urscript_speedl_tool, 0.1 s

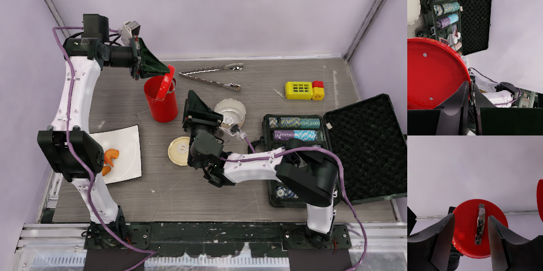R -55 671 510, 9 -8 99, -25 96 10, 40. L -128 600 565, 90 36 26, 38 -93 -1, 3. Camera 943, -3 86 50, 100 3 0

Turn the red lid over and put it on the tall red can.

speedl(in_tool([0.002, -0.005, -0.002, 0.01, 0.03, 0.06]), a=5) # right
rq_move(136) # right
speedl(in_tool([-0.019, 0.023, 0.039, -0.01, -0.07, 0.04]), a=5) # left
rq_move(255) # left
